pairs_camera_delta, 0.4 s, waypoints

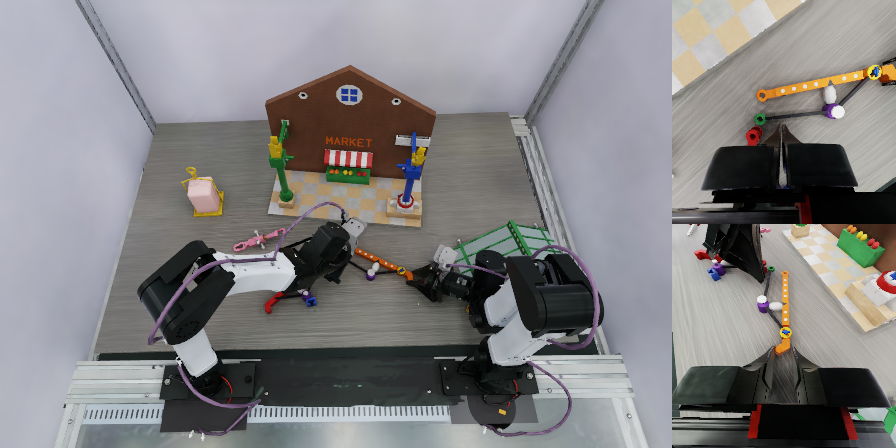R 188 131 1014, -84 -25 49, 48 -77 42, 24. L 12 100 1036, 44 -10 89, 78 54 -33, 0. Camera 966, -2 -50 -87

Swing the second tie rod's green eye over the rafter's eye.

R: position x=+0 y=+1 z=+0 rotation rx=-0.2 ry=-0.1 rz=-0.4 grip=-24 | L: position x=+11 y=-15 z=+3 rotation rx=+0.6 ry=+1.4 rz=+1.7
